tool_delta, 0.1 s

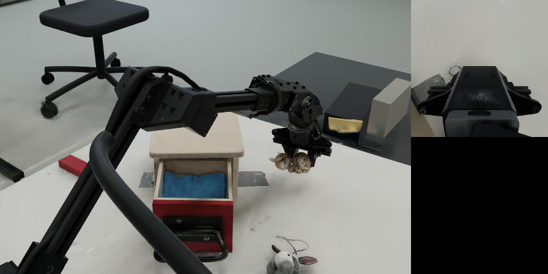R 168 449 725, 21 88 42, 88 1 -47, 27. Camera 512, 0 49 87, 100 0 0

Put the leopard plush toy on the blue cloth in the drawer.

R502505494499502501493
